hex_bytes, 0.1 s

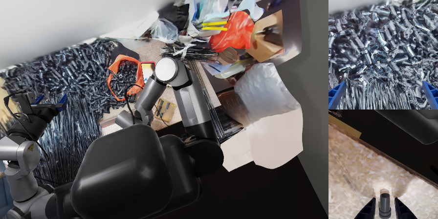R -139 855 34, 0 100 0, -61 0 -79, 24. L -520 643 161, -5 59 81, 100 0 6, 102. Camera 875, -1 99 16, 100 1 0

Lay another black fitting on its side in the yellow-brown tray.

800800800800800800F64800800800800800800000
